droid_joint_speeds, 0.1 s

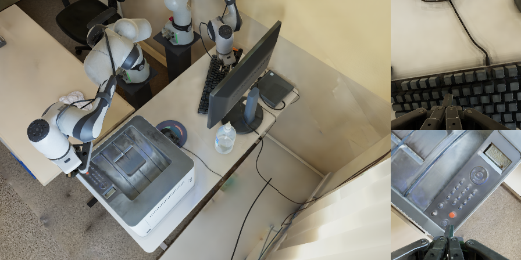R joints -32 46 -48 -55 31 90 -110, 394 -820 327, 0 1 -100, 65 -76 -1, 0. L joints 11 2 -24 -152 16 147 -46, 391 137 76, -5 15 -99, 31 -94 -16, 0. Camera 1007 -816 1449, -30 35 -89, 75 67 0

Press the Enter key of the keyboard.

[0.00, 0.00, 0.00, 0.00, 0.00, 0.00, 0.00, 1.00, -0.23, 0.29, -0.12, 0.34, -0.05, 0.08, -0.56, 1.00]
